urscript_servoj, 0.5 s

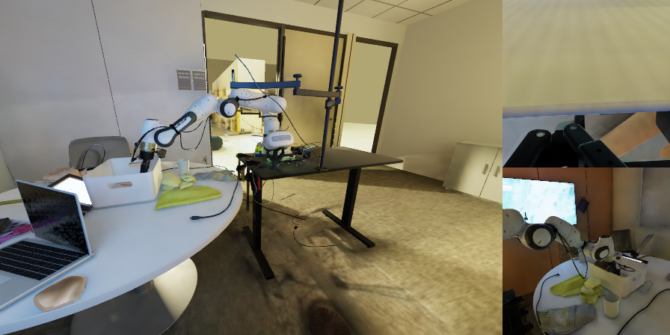R joints 6 78 -5 -47 7 141 -3, 839 55 70, 26 3 -97, -5 100 2, 61. Camera 519 1218 445, -28 -91 -30, -96 29 0
servoj([0.1024, 1.3681, -0.0791, -0.8248, 0.1270, 2.4676, -0.0453])
rq_move(77)

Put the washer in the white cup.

servoj([0.1787, 0.8664, -0.1006, -1.3455, 0.1011, 2.3187, -0.0364])
rq_move(78)
